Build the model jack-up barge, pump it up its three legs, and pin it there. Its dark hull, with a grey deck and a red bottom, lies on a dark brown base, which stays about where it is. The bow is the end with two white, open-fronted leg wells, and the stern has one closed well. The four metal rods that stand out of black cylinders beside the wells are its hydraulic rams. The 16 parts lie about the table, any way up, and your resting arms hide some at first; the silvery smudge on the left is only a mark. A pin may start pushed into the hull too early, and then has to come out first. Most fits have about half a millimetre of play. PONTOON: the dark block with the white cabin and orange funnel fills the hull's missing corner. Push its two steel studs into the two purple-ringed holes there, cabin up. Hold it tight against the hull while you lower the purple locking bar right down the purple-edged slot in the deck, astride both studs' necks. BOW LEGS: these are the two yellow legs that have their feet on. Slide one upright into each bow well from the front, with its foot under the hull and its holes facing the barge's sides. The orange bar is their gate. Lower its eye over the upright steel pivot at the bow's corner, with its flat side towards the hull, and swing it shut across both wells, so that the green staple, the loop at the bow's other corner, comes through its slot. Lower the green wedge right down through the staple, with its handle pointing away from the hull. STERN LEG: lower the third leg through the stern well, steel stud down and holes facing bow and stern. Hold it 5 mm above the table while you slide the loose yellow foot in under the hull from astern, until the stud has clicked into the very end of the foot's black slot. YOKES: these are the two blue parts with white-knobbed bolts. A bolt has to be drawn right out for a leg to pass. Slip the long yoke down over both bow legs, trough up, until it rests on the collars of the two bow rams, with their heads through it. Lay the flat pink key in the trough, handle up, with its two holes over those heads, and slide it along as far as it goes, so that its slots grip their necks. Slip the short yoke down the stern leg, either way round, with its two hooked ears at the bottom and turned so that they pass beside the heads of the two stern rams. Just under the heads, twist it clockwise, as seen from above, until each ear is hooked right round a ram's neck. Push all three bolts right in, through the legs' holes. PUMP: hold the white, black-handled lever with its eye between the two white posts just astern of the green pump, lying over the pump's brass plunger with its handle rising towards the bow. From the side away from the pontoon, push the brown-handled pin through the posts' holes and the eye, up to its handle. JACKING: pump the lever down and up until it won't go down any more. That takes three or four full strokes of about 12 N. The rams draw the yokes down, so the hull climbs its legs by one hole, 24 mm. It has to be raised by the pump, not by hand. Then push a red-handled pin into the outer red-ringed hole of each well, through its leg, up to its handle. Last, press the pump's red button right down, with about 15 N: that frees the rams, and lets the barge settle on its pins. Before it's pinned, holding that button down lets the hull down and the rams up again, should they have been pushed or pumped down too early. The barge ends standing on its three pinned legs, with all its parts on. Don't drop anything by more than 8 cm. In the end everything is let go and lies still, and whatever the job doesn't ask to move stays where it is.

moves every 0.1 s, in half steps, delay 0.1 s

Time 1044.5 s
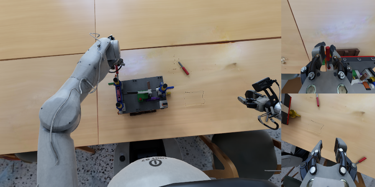C578 R624677284467580550590510542041e642599178 L465701336498598518599500514014e439611256

R572528490492520499500
R545518493494512499500
R543518495496512500500e501490510
R555522494494516499500e503490512
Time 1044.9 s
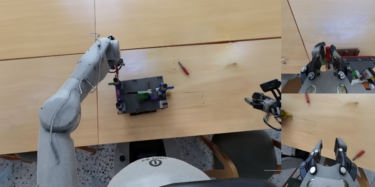C578 R636681283473582551594511532041e642599178 L465701336498598518599500514014e439611256

R572528490492518499500
R545518495496512500500
R543520495496512498500
R555522494494516497500
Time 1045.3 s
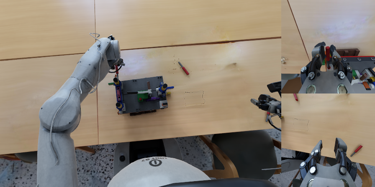C578 R647685281479584550597511522041e643598180 L465701336498598518599500514014e439611256

R569526492492520497500
R545518495494512499500
R543518495494512499500
R557522494494516497500
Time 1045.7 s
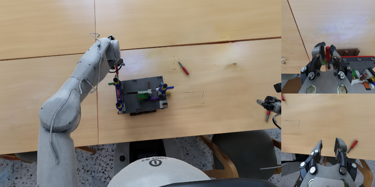C578 R658689280486586549599510511041e643599182 L465701336498598518599500514014e439611256

R571528492492520495500
R543518495496514498500
R541518494496514498500
R557522494494516497500
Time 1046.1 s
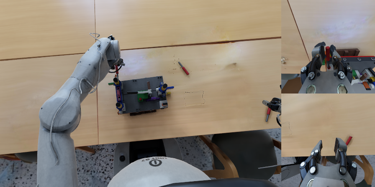C578 R669693279494588547600507499041e644600186 L465701336498598518599500514014e439611256

R571526492492520495500
R543518495494512497500
R541518494494512497500
R555522494494518497500
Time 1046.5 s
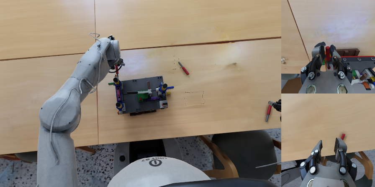C578 R680696278501590544599504488041e645602190 L465701336498598518599500514014e439611256

R565526491494520495500
R543518495494512497500
R535514496496510498500
R534514498496510498500
